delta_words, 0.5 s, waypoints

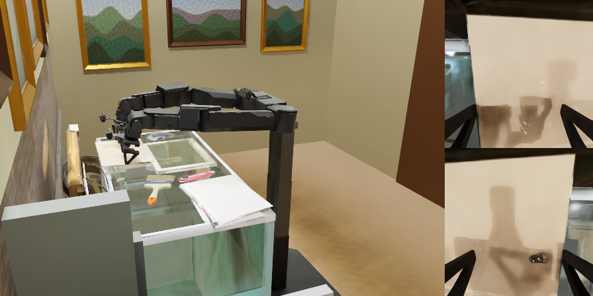R -494 639 1867, -20 94 -26, -37 17 91, 99. L -415 641 1655, -33 94 6, -33 -17 93, 99. Base. Camera 714, 0 34 94, 100 0 0

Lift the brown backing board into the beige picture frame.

R right 5 up 9 near 10 tipnear 1 ccw 1 close 1 L left 3 up 12 away 9 cw 1 tipleft 1 close 1 B500500500
